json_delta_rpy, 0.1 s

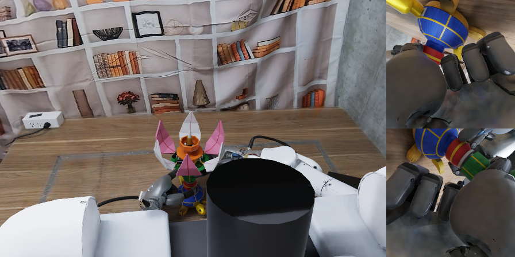R 508 0 118, -40 84 -37, -91 -31 28, 64, tips -40 -136 230, -36 -209 230, -7 -148 128, 12 -151 122, 32 -151 116. L 499 11 69, 33 -80 -50, 93 37 1, 39, tips -44 145 232, -45 195 233, -12 147 136, 10 150 133, 29 151 125. Camera -204 71 813, 80 -8 -59, -10 -99 0

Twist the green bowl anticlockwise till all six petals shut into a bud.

{"right": {"position": {"x": 0.2, "y": 0.5, "z": 0.2}, "rotation": {"roll": 0.0, "pitch": -0.2, "yaw": -3.7}, "grip": 0.69}, "left": {"grip": 0.00}}
